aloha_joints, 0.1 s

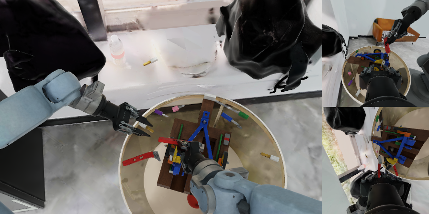R joints -103 -64 79 129 -110 25 -5, 411 79 319, 46 53 -72, -73 -23 -64, 10. L joints -35 -13 76 -97 -64 10 58, 432 185 264, 10 -82 -56, -97 -20 13, 35. Camera 129 17 1232, 37 15 -92, 39 -92 0
[-0.609, -0.228, 1.334, -1.701, -1.113, 0.174, 1.011, 0.34, -1.798, -1.122, 1.377, 2.251, -1.921, 0.429, -0.085, 0.10]

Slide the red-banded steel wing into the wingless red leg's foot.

[-0.609, -0.297, 1.334, -1.614, -1.212, 0.259, 1.090, 0.33, -1.790, -1.116, 1.277, 2.232, -2.135, 0.358, -0.078, 0.00]
